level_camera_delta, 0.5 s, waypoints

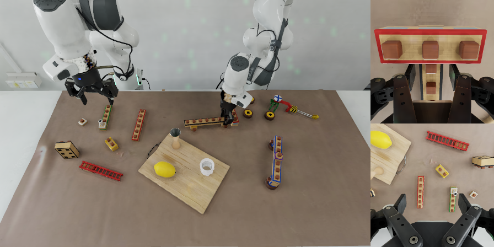R -292 558 491, -1 100 0, -100 -1 1, 87. L 198 849 647, -2 100 0, 14 0 -99, 50. Camera 897, 0 81 59, 100 -1 0

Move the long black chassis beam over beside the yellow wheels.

L460427494500549499458
